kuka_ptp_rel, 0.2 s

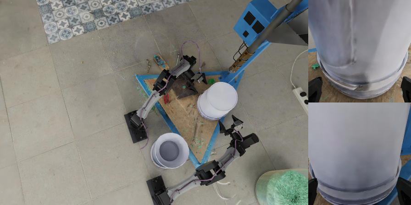R joints 12 158 130 -11 -76 -39, 552 51 100, -2 99 -15, 100 2 1, 89. L joints 28 150 126 -79 74 105, 490 308 102, 40 -88 -26, -91 -41 -1, 88. Camera 42 10 1262, 10 26 -96, 94 -35 0

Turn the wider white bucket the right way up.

R: GRIP(89.4)
L: PTP_REL {A1 0.01, A2 0.06, A3 -0.12, A4 0.19, A5 0.01, A6 0.02}
L: GRIP(87.9)
